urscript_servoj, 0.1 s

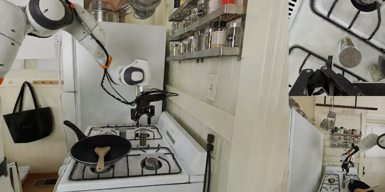R joints 13 24 -12 -109 4 134 -89, 635 9 120, 2 -4 -100, -100 4 -2, 76. Camera 76 -650 438, 64 75 -18, 77 -64 3
servoj([0.2249, 0.4204, -0.2115, -1.9039, 0.0665, 2.3335, -1.5570])
rq_move(32)

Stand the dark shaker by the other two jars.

servoj([0.1952, 0.4510, -0.1892, -1.8487, 0.1141, 2.2840, -1.6025])
